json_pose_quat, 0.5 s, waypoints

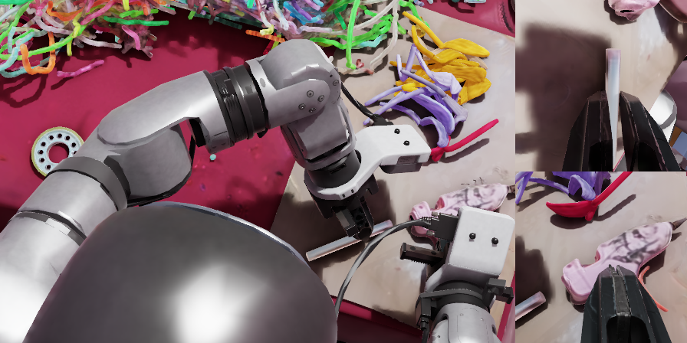R 243 -161 41, 78 12 -62, 15 -99 0, 0. L 208 -75 21, -30 -49 -82, -61 -57 56, 9. Camera 64 -12 775, 21 8 -97, 35 -94 0
{"right": {"position": [0.243, -0.161, 0.041], "rotation": [0.032, -0.897, -0.066, -0.436], "gripper": 0.000}, "left": {"position": [0.208, -0.075, 0.021], "rotation": [0.296, 0.884, -0.359, -0.049], "gripper": 0.009}}

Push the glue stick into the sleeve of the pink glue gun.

{"right": {"position": [0.223, -0.163, 0.019], "rotation": [0.033, -0.919, -0.063, -0.387]}, "left": {"position": [0.208, -0.078, 0.025], "rotation": [0.302, 0.881, -0.361, -0.047], "gripper": 0.000}}
